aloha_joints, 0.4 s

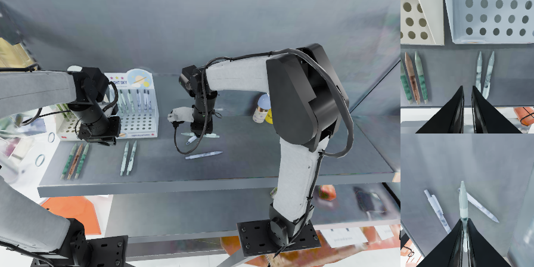R joints 28 110 79 -53 -1 -55, 328 -70 56, 7 6 -100, 99 -11 6, 9. L joints -7 92 60 -51 0 -7, 300 213 73, 14 -2 -99, 0 -100 2, 15. Camera -84 -1 565, 62 -11 -77, -11 -99 5
[-0.125, 1.599, 1.051, -0.882, 0.000, -0.125, 0.15, 0.495, 1.924, 1.376, -0.929, -0.019, -0.962, 0.09]

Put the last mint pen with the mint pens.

[0.276, 1.471, 1.066, -0.966, 0.043, 0.284, 0.72, 0.749, 2.096, 1.714, -1.066, -0.015, 0.036, 0.00]
